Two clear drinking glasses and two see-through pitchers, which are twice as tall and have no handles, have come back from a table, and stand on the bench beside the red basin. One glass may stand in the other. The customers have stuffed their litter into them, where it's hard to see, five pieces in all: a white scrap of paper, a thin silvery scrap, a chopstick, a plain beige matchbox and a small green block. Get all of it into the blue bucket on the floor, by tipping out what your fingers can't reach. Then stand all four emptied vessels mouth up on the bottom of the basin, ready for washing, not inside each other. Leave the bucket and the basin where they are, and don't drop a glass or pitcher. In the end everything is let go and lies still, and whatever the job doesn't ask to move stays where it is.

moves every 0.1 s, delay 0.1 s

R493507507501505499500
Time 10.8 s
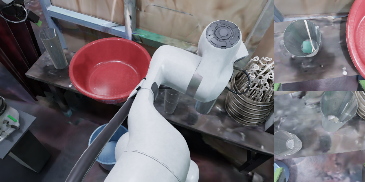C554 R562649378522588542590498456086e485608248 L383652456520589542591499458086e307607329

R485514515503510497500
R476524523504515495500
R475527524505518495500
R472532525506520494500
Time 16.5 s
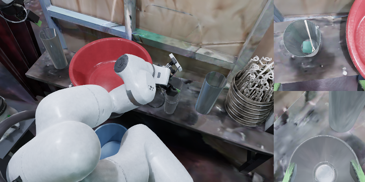C554 R543694400565572526538500407062e458604284 L383652456520589542591499458086e307607329

R488469508
R476472521500497500490
R467477531499495500490
R456484541499494500490
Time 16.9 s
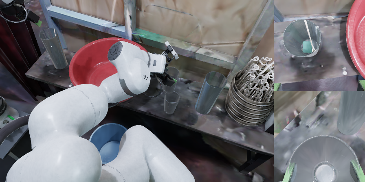C554 R536682407564571530542500409062e459605280 L383652456520589542591499458086e307607329

R454488545499494500490
R450493548500493500490
R450497547500492500490
R448505546500492500490
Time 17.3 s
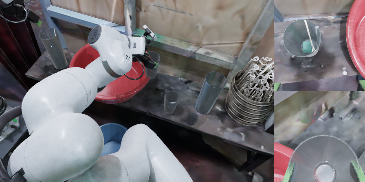C554 R515677426559572536552500415062e459602289 L383652456520589542591499458086e307607329

R448511545500492500490
R448522542500490499490
R449529538500489499490
R452532535500489500490
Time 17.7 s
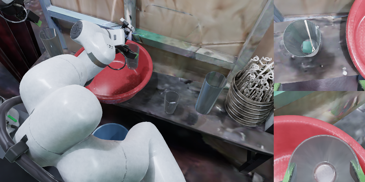C554 R492684445553572545565499424062e457602303 L383652456520589542591499458086e307607329

R454529536501489500490
R458524536501489500490
R460524534500489500490
R465522531500490500490
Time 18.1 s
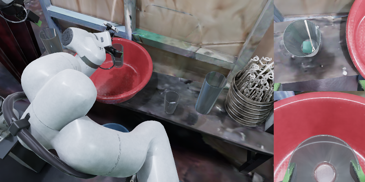C554 R473696459545571554577500436062e452608316 L383652456520589542591499458086e307607329

R469522529500491500490
R475525522500493500490
R479528517500495500490
R488527511500497500490
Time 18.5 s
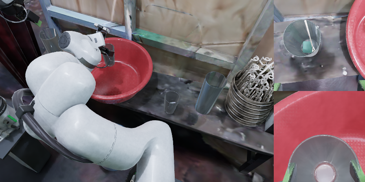C554 R460706470538572559584500446062e450615326 L383652456520589542591499458086e307607329

R493527507
R497522502
R498519501
R499513500
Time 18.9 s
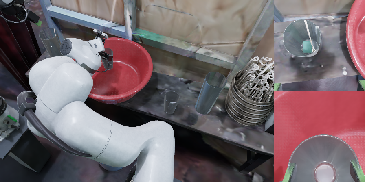C554 R458717472537572559585500448062e447621331 L383652456520589542591499458086e307607329

R499510500
R499505500500499500524
R499502500500499500524
R500502499500500500524
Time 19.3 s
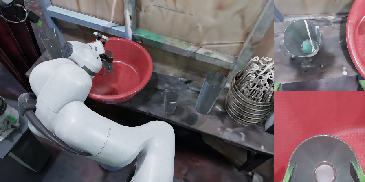C554 R458720473536572560586500448065e447624332 L383652456520589542591499458086e307607329

R500502498500500500517
R499501498500500499508
hold
hold
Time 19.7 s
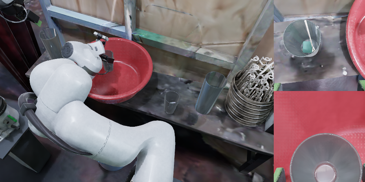C554 R458720473536572560586500448086e447624332 L383652456520589542591499458086e307607329

hold
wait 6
R500486500
R500471500
R510459490499504501500
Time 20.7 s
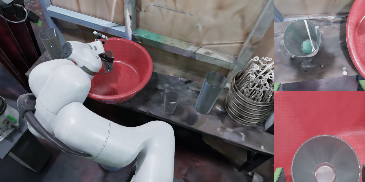C554 R458717473537571560586500448086e446623330 L383652456520589542591499458086e307607329

R520458480499508501500
R536473467500513500500
R545487459500517499500
R552497456500519499500
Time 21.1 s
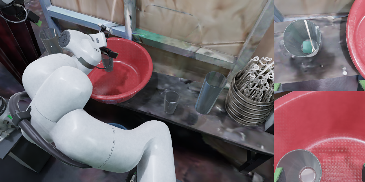C554 R469703463545572553576500435086e449614321 L383652456520589542591499458086e307607329

R551497459500518500500
R551498459500517500500
R552499460500517500500
R550498458500517499500
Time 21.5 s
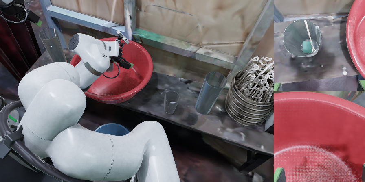C554 R492702445558572539555500417086e448613310 L383652456520589542591499458086e307607329

R549498458500517500500
R547498455500517500500
R545498452499517500500
R542499451500516500500
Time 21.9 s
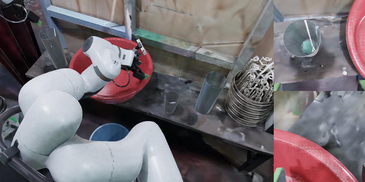C554 R514701426566572522531500405086e447613303 L383652456520589542591499458086e307607329

R541500450500516500500
R538505453500514500500
R534508459500513500500
R525513472500509500500
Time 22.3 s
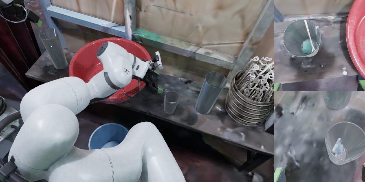C554 R531702406569572506508500400086e447614297 L383652456520589542591499458086e307607329

R520516481499506500500
R509511494
R503505500
R498501502
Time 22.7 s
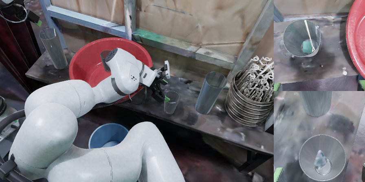C554 R538706399570571500500500400086e446615298 L383652456520589542591499458086e307607329

R499502500
R500502499
hold
hold
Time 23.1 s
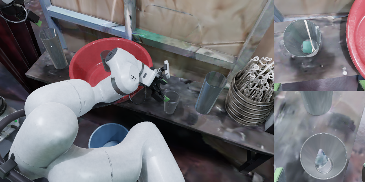C554 R538706399570572500500500400086e446614299 L383652456520589542591499458086e307607329

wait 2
R505510500
R510520500
R514526501
R512525502
R508521501
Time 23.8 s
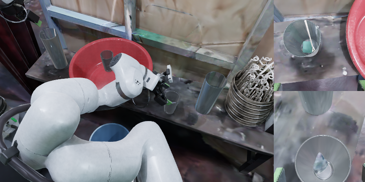C554 R542714399570572500500499400086e446615305 L383652456520589542591499458086e307607329

R506519500
R504513500
R504510500
R502505501500500500460
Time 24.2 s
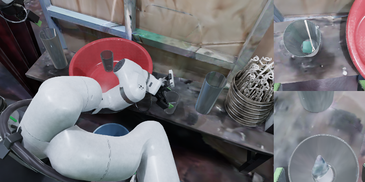C554 R544721399570572500500499400086e446616312 L383652456520589542591499458086e307607329

R500503500500500500460
R499501500500500500460
R499500500501500500460
R500500500501500500460
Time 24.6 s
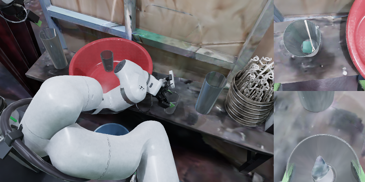C554 R544722399570572500501499400063e446616313 L383652456520589542591499458086e307607329

R500500500500500500460
R500500500500500500460
hold
R500491499 L497497509501495500460
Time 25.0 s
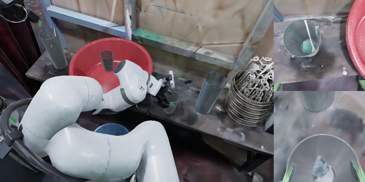C554 R544722399570572500501500400062e446616313 L383652456520589542591499458086e307607329

R500483499 L494494517502490500460
R499480490495498497490 L502502525504485501460
R500483481490496493490 L514512527505482501470
R499492473486495490490 L515525524506479501480
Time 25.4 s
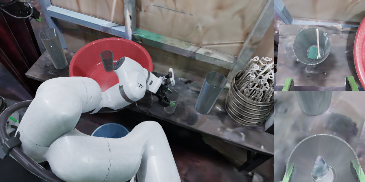C554 R544717396571570498503494400062e446615308 L384652463513587548597500474057e315604330

R497498470483493489490 L508529520506477501490
R495506466480492488490 L492529517506476501500
R494508465479491487490 L481527517506476501500
R489512466478490487490 L471526517505479501500
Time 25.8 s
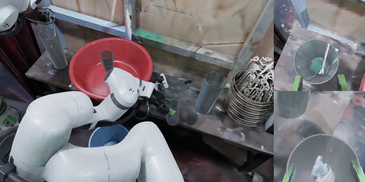C554 R542718383582556489510466407062e442620298 L385664471494583556600501509042e332600331

R486513469478489488490 L473526515505483501500
R482517473478489489490 L480525511503489500500
R479519476478489489490 L487525508502493500500
R471524482479488489490 L495514504501497500500
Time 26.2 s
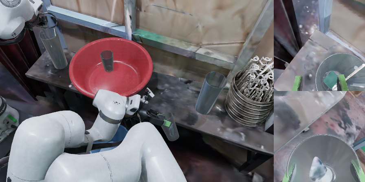C554 R535725370592537488517434427062e441625290 L375675477481580557595501531042e344601332

R467526486479487489490 L499504502
R461529493479486490490 L501498501
R459530499480486490490
R454531505481486491490
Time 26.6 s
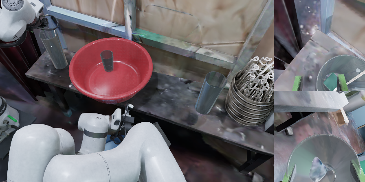C554 R519737364598521499518412456062e438632287 L374677478480579558595501532042e346600333

R453531508481486490490
R452531513481486490490
R452531515482486490490
R453530517482487489490
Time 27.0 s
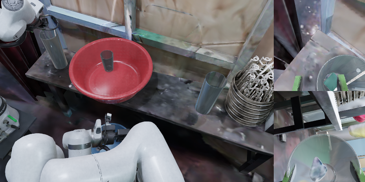C554 R499752368598510517513402487062e434645287 L374677478480579558595501532042e346600333

R454528517481487487490
R459526518481488485490
R464523518481488484490
R471517516482490482490e501538503
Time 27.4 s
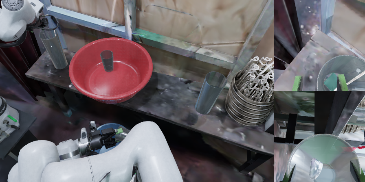C554 R480764374594500534493402518062e432661289 L374677478480579558595501532042e346600333

R474513514482490481490e502535501
R480507513483491480490
R485503512484492479490
R491496511486494477490
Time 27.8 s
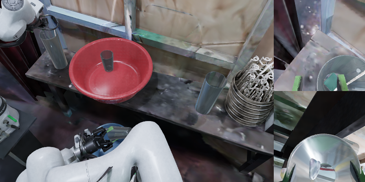C554 R471770379586486549463417541062e433674290 L374677478480579558595501532042e346600333

R493495511486495477490
R496491508489497478490
R497488507491498479490e505514494
R499489505494499482490e505514494
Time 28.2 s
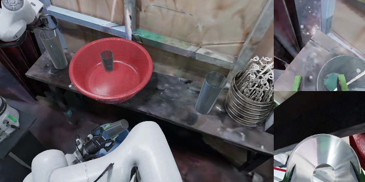C554 R469767383574468559434447553062e435681290 L374677478480579558595501532042e346600333

R499491504496498485490
R498493502498499492490
R499497502
R499499501
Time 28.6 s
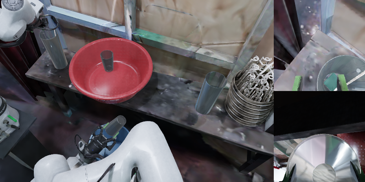C554 R469765383569461562427458554062e436684288 L374677478480579558595501532042e346600333

hold
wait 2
R497487499504501504490 L499511501
R494475496507501509490 L498522502
R489459491510503513490 L498528504
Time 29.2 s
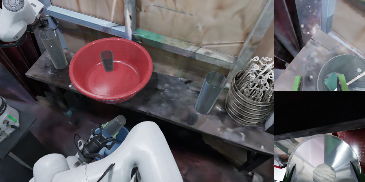C554 R468762383570462560430452553062e435681288 L374680478479579557595501532042e347600334

R487451487513503515490 L499526505
R488445486515504515490 L500522504
R488443487515504516490e504459477 L500520503
R489442488516504517490e507460477 L499514502
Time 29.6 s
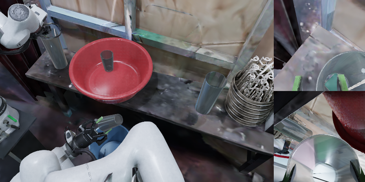C554 R462741379581468548446428543062e434664284 L373690479479579557595501532042e351596340

R489443488516504517490 L500510502
R493446492516505517490 L500505501501500499460
R494447498516506518490 L500503501500500499460
R497448507516506518490 L499501500500500500463
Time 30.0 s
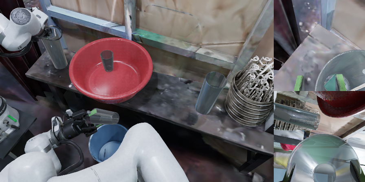C554 R457717376591480536470408525062e437647277 L373694480480579558595501532033e354595343

R500450511516506518490e511472492 L500501500500500500472
R506455523516505518490e509478495 L500500500500500500482
R508458533516503518490 L500500500500500500490
R513468543515502519490 L500500500500500500490
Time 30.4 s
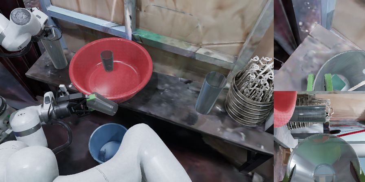C554 R458696384597498525497400501062e440634277 L373694480480579557595501532011e354595343

R515474549515502520490 L500500500500500500490
R514486553514502520490
R512493554514501520490e496497519
R511502553514500520490e496499519
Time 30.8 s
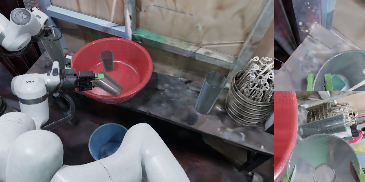C554 R464686405595521523527406478062e441626285 L373694480480579557595501532011e354595343

R511505552514500520490
R511512548514501521490
R511513548514501522490
R513516544514500522490
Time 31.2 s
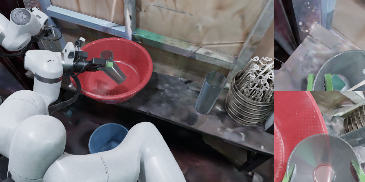C554 R469688427585544529553426458062e441624295 L373694480480579557595501532011e354595343

R515518541515500522490
R517519535514501521490e502496516
R517518532513501519490e502497518
R516517529512501517490
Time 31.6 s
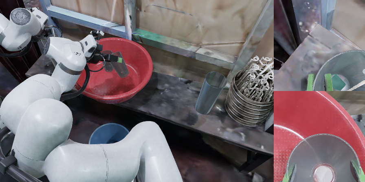C554 R476695443569562538570456444062e442620304 L373694480480579557595501532011e354595343

R515518526512501517490
R514518523510501516490
R514519521509501514490
R511522517508501512490
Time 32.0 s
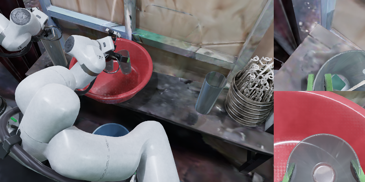C554 R484703453555569547576483437062e445618313 L373694480480579557595501532011e354595343

R510524515507500511490
R506525509505500507490
R503524507503500504490
R498520503
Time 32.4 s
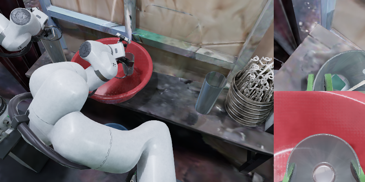C554 R489715458546572552576498435062e447618323 L373694480480579557595501532011e354595343

R498517503
R499511503
R498509503
R498503503501499501524
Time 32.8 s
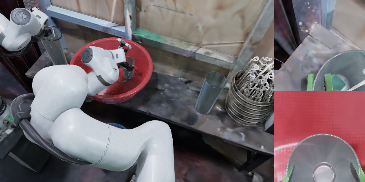C554 R489720458546572552576499435062e446621326 L373694480480579557595501532011e354595343

R498501502501500501524
R499499502501500500524
R499499501500500500517
R499500501500500500507
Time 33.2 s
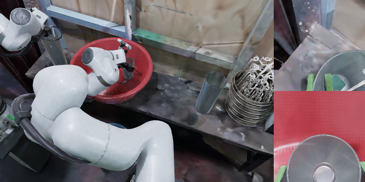C554 R489721459546572553576499435082e446621326 L373694480480579557595501532011e354595343

hold
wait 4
R500485500
R500470500
R511457493500504501500
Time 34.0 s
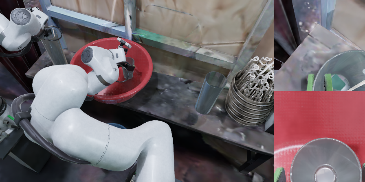C554 R488717459546571553576500435085e446620325 L373694480480579557595501532011e354595343

R524455487499508501500
R543463480499514500500
R551472476499519501500
R558481472499520501460
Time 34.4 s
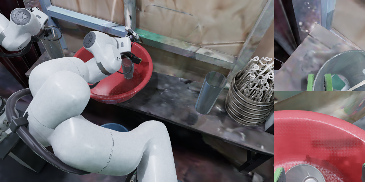C554 R502701454552573545564501423085e449613318 L373694480480579557595501532011e354595343

R558484472500519501460
R557487470500519502460 L500492500
R556488469499519501470 L500483499
R556488466499518501479 L502475491501498504490
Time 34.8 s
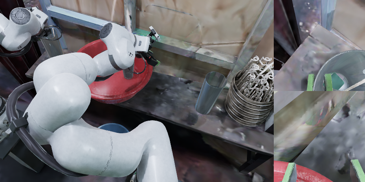C554 R527694442561574527539502408058e450611318 L373692480480579557595501533010e353597341

R556488465500517501489 L505475482502496507491
R554488461500517502500 L508480469504493513492
R551486460499517502500e500501505 L509485462505492516492
R548482459499516501500e499503505 L512491453506490520492
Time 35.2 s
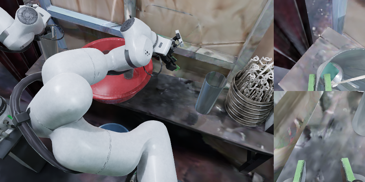C554 R551689426564576510513502401041e451610319 L374684471465573558591513539008e351606329

R547480457499516501500 L515493450507490521492
R544478454499517501500 L517497446508491523492
R543474455499517501500 L519498446509492523492
R537476458499516501500 L520502443508492523492
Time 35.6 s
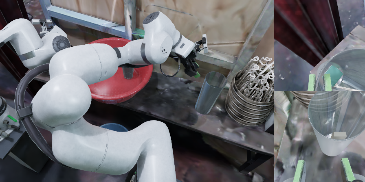C554 R571680407563577493488501401041e452611322 L380683449437551558577536552008e351620318

R533480460499516501500 L522504443507493523492
R526493469499512501500 L524506443506495523492
R521504478499509501500 L525508443506497523492
R509507489499504500500 L526511442504498523492
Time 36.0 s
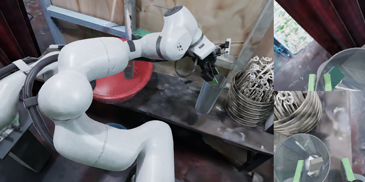C554 R584674392559579480468500405041e453611327 L388686425420520556557554562008e357629315

R503503497 L528513442502499523492
L531516446500501523492
L533519448500502523492
R501500497 L534524454499504524492
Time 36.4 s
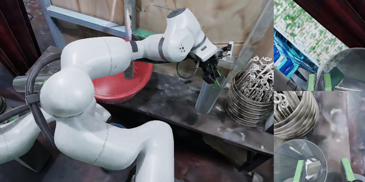C554 R585675391558578479466500406041e454611328 L399694401418491557535570562008e364642314

R501500497 L536527459498505524492
L538529471499507524492
L539530480500509524492
L538529493500509525492
